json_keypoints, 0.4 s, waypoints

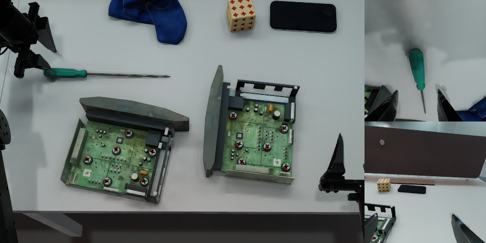R 248 -298 169, 100 -3 -1, -3 -100 5, 88. L 480 300 67, -4 -29 -96, 100 -6 -2, 48. Camera 11 -2 847, 38 2 -93, 0 -100 -2
{"right": {"points": [128.4, -294.3, 169.9, 249.8, -243.9, 166.4, 246.9, -351.3, 171.6]}, "left": {"points": [484.3, 334.6, 182.2, 513.7, 298.2, 66.6, 446.0, 302.1, 68.0]}}

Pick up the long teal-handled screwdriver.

{"left": {"points": [476.7, 315.5, 126.4, 507.0, 282.5, 10.1, 440.3, 284.1, 11.5]}}
